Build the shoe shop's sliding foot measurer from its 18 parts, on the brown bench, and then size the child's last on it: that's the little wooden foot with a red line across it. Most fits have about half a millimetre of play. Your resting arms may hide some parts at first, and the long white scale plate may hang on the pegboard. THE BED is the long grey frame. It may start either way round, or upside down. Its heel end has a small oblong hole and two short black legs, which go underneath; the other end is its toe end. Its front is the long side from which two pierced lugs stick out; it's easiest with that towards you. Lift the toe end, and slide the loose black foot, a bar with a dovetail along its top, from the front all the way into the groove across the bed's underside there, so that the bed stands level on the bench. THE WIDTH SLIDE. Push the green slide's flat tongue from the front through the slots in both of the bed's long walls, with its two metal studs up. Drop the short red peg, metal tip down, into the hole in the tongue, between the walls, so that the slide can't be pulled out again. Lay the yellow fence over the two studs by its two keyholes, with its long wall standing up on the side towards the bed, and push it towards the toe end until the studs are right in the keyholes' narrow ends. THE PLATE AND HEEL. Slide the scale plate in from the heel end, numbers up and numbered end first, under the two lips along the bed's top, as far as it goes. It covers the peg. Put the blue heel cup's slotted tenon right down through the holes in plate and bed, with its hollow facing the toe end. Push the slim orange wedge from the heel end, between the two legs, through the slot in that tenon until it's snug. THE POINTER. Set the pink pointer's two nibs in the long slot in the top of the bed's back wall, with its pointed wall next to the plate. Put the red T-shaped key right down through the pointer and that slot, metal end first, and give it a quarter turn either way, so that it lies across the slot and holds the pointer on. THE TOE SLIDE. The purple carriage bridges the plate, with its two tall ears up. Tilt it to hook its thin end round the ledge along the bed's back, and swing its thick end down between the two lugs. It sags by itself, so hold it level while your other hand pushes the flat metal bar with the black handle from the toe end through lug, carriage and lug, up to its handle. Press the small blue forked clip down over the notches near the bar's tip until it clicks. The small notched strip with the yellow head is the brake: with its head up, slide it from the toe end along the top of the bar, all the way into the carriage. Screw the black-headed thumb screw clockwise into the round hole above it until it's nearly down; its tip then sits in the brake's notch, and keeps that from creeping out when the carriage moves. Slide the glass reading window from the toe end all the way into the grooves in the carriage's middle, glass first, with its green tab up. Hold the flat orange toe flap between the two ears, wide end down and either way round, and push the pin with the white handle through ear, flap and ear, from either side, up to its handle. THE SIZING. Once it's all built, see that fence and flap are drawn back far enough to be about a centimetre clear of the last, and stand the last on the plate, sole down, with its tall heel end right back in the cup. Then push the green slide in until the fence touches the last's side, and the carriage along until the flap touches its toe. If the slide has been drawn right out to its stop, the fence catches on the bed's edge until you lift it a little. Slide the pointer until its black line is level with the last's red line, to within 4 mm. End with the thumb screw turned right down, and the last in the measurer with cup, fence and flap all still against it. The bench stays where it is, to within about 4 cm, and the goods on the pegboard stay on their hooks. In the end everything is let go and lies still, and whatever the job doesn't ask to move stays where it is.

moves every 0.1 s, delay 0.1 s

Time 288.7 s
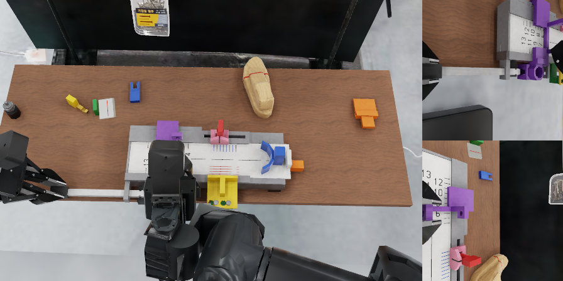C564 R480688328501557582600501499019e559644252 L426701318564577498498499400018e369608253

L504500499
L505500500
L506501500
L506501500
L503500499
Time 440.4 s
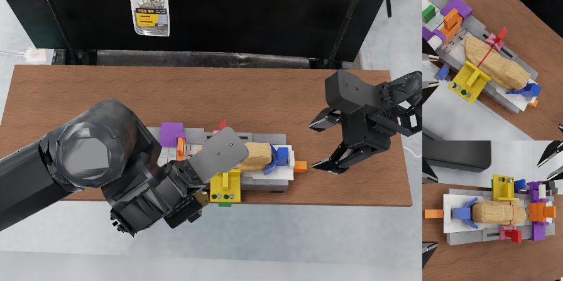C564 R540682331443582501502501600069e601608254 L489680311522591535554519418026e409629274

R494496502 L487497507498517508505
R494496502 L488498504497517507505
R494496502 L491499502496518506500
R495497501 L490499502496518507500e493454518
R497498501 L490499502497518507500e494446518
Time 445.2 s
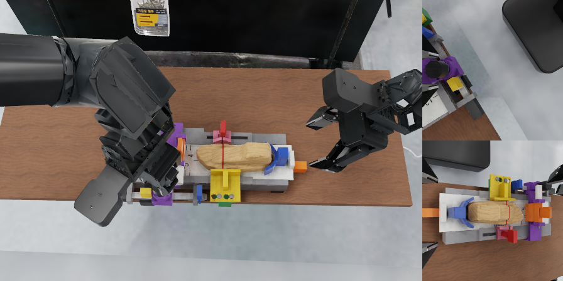C564 R539681331442581501501500600070e600608255 L473684316500600500417500556032e419576291

L500505501
L500505501e497510500
L501506501e497512500
L502507499
L501506500
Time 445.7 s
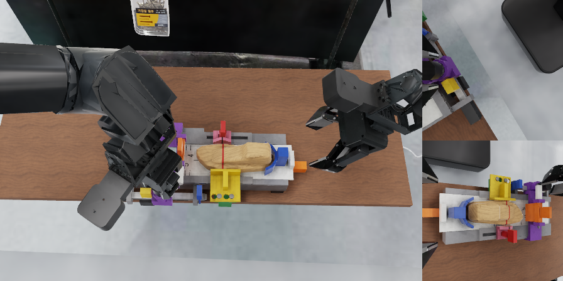C564 R539681331442581501501500600070e600608255 L473687316500600500417500556032e418580291

L501504501500500500468
L501501501500500500468
L501500501500500500477
L501500501500500500477
L500500501500500500477
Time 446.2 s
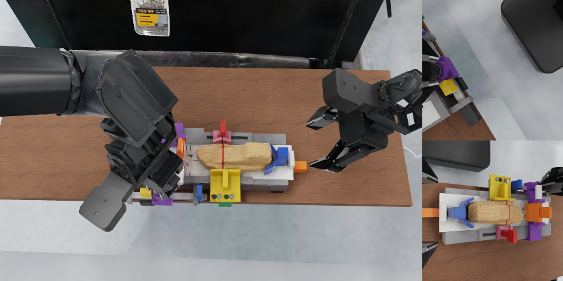C564 R539681331442581501501500600070e600608255 L473689316500600500417500556024e419581292

hold
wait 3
L505500501
L509500501
L509500501
L508500501
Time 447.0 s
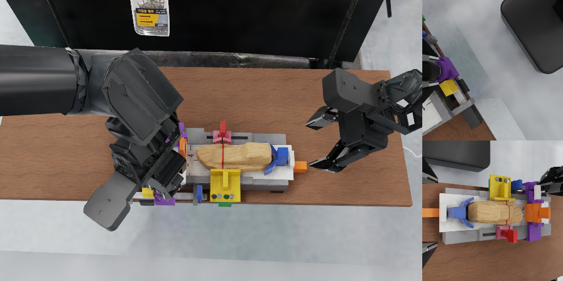C564 R539681331442581501501500600070e600608255 L475689316499600499417500556024e421581292

L509500501e500509500
L510500501e499511500
L508500500
L506500501
L506500501
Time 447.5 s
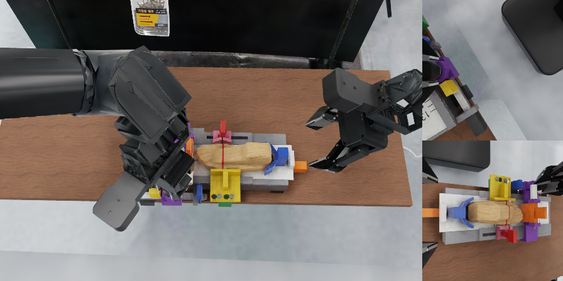C564 R539681331442581501501500600070e600608255 L478689316499600499417500556024e421584292

L507500501
L507500501
L505500500e497507500
L504500500e496507499
L503500500
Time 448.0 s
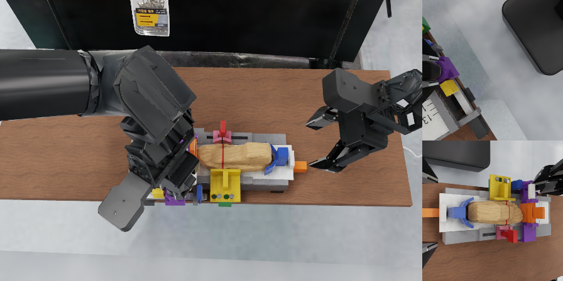C564 R539681331442581501501500600070e600608255 L479689316499600500417499556024e422585292

L502500501
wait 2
L502500500
L503500500
L503500500501512500490
L503500500501524499490
L503500500500527500490e510504501
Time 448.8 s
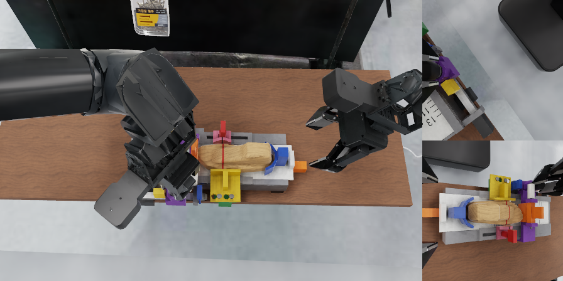C564 R539681331442581501501500600070e600608255 L480689316500600500425500566024e423586292

L503500500500527500490e508506501
L504500500500527499490
L504500500500527499490
L504500499500528500490
L504500499501528500490
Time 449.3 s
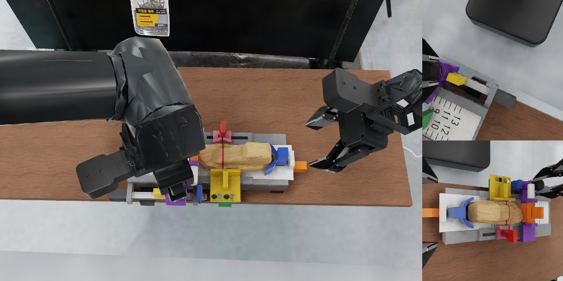C564 R539681331442581501501500600070e600608255 L480689316499600499467500595024e427585292

L505500499501528499490e498495500
L504500499500528499490e496495500
L505501499500528499490
L504501499501529499490
L504501499501517499490
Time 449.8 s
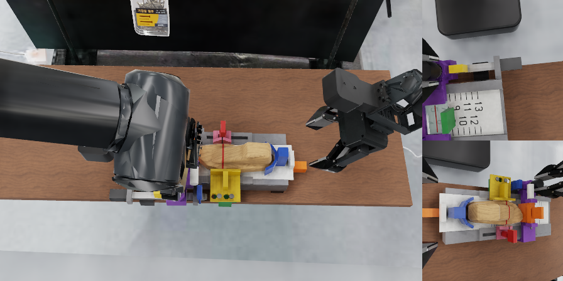C564 R539681331442581501501500600070e600608255 L480689316499600500518501598024e427581292

L503501499500505499490
L503501499
L503501499
L503501498
L503501498
L503501499
L503501499
L503501499
L503501498
L503501498
L503501499
L503501499
L503501499500506499490
L503501498500511499490
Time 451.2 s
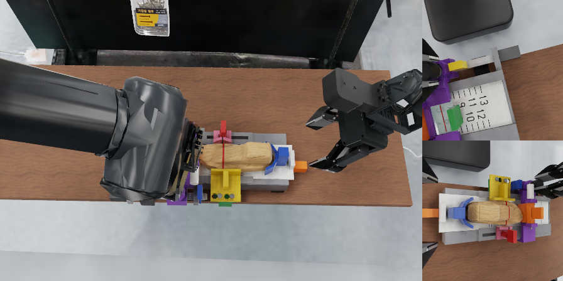C564 R539681331442581501501500600070e600608255 L480689316499600500528500596024e427579292

L503501498500512499490
L503501498500512499490e494502500
L503501498500513499490e493504500
L503501498500512499490
L503501498500507499490
